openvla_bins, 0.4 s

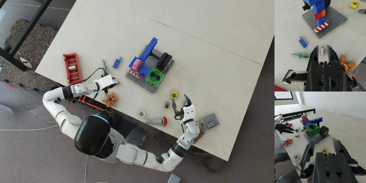R 201 32 1201, -29 -87 41, 96 -29 7, 57. L -123 -55 1371, 71 -25 66, 41 91 -9, 26. Camera 1398, 0 -23 -97

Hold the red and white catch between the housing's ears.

128 128 128 128 128 128 173 110 136 143 106 115 133 77
